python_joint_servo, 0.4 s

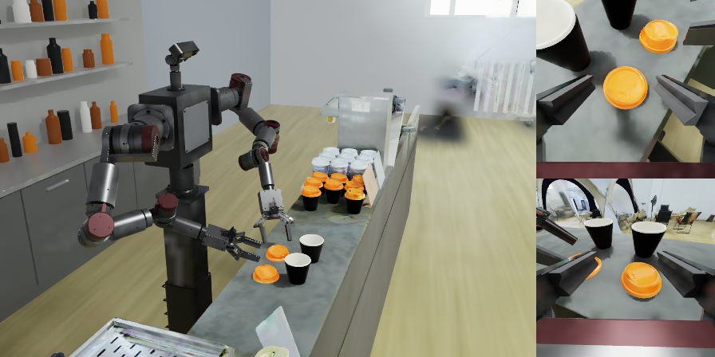R joints 93 -50 -125 -119 -24 47 68, 409 -292 73, 89 29 -34, 31 -95 0, 81. L joints 17 109 8 -49 -51 42 -48, 424 -161 48, 36 -52 -77, -82 -58 1, 82. Camera 939 -1679 884, -32 88 -34, 94 34 0
right.servo_j([1.628, -0.869, -2.187, -2.079, -0.426, 0.820, 1.194])
right.gripper.move(0.081)
left.servo_j([0.300, 1.903, 0.145, -0.847, -0.883, 0.729, -0.834])
left.gripper.move(0.082)

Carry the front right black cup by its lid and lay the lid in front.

right.servo_j([1.608, -0.883, -2.166, -2.064, -0.435, 0.796, 1.182])
right.gripper.move(0.082)
left.servo_j([0.240, 1.630, 0.041, -1.373, -0.755, 1.035, -1.084])
left.gripper.move(0.083)
